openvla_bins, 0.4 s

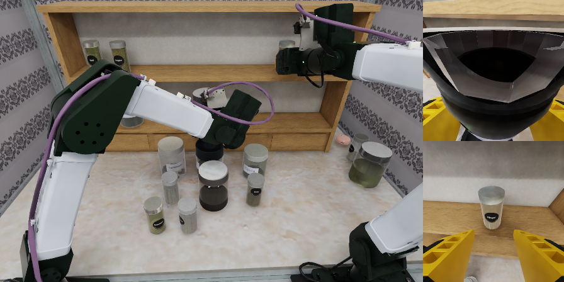R 226 -215 667, -9 -29 95, 100 -6 7, 62. L -10 -69 724, -33 -33 89, 94 -22 26, 78. Camera 530, 0 -82 -57

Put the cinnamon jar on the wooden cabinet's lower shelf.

128 128 128 128 128 128 170 128 128 128 128 128 127 103
